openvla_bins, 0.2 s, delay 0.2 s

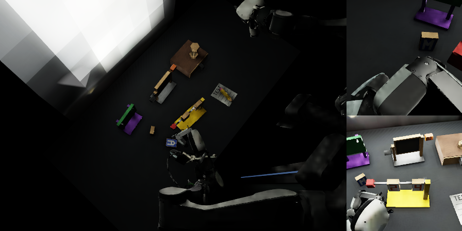R 320 -372 965, -19 35 92, -36 -89 27, 53, tips -47 -112 68, -47 -33 74, -30 -74 2, -42 -74 -12, -52 -71 -29. L 3 120 966, -74 11 66, 10 -96 28, 44, tips 9 -104 79, 10 -35 80, 18 -73 14, 36 -72 6, 55 -70 -2. Camera 1011, 0 -29 -96

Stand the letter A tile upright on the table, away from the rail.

128 128 128 128 128 128 160 128 128 128 128 128 128 128 128 128 128 128 128 128 128 128 129 127 130 127 127 128 130 128 128 128 128 128 128 128 128 128 128 128 128 128 128 128
